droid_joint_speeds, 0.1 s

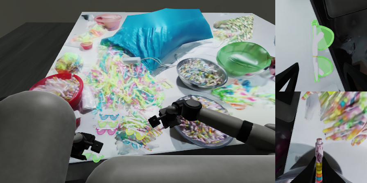R joints -17 41 -51 -110 -48 23 -74, 425 -90 131, -2 9 -100, 91 41 2, 9. L joints -7 71 -44 -102 -27 0 -47, 324 302 57, -5 -16 -99, -96 27 1, 69. Torso joints 600. Base. Camera 61 58 757, 70 0 -71, 0 -100 0

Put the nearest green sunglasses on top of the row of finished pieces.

[0.00, 0.00, 0.00, -0.03, 0.03, 0.01, -0.01, 0.97, 0.00, 0.00, 0.00, 0.00, 0.00, 0.00, 0.00, 0.22, 0.000, 0.000, 0.000, 0.00]
